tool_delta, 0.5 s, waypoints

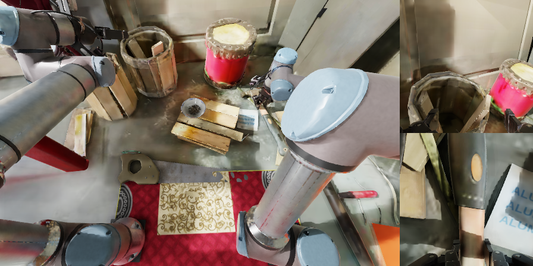R 319 737 533, 1 100 -1, -98 0 -21, 35. L -299 380 597, 45 53 72, 89 -18 -42, 88. Camera 764, -1 89 45, 100 1 0

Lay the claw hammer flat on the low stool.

R500500500500500500466 L488485451490508534500
